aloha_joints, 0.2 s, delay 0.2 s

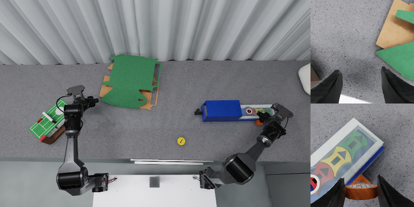R joints -49 91 -75 7 42 -6, 283 -623 110, 42 -43 -80, -71 -70 0, 36. L joints 3 86 -83 6 58 -13, 390 345 160, 54 13 -83, 26 -97 2, 45. Camera -1 -4 1056, 38 -1 -92, -3 -100 0
[0.059, 1.500, -1.455, 0.103, 1.012, -0.235, 0.45, -0.851, 1.586, -1.305, 0.120, 0.725, -0.104, 0.36]

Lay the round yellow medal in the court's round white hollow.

[-0.078, 1.530, -1.444, 0.066, 0.977, -0.185, 0.50, -0.855, 1.521, -1.345, 0.111, 0.816, -0.089, 0.00]
